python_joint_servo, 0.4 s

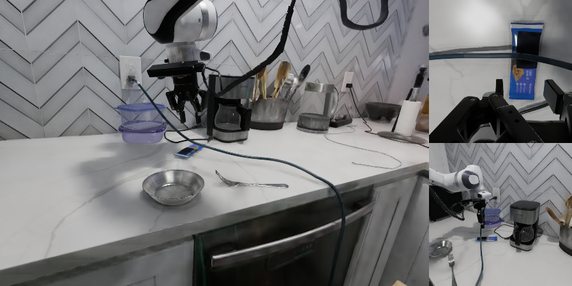R joints 0 25 4 -84 -10 106 61, 680 2 113, -5 -14 -99, 82 56 -12, 47. Camera 52 327 269, 79 -53 -31, -54 -84 5
arm.servo_j([-0.001, 0.445, 0.065, -1.462, -0.170, 1.857, 1.068])
arm.gripper.move(0.047)

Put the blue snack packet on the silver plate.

arm.servo_j([-0.050, 0.448, 0.065, -1.493, -0.112, 1.957, 1.024])
arm.gripper.move(0.068)
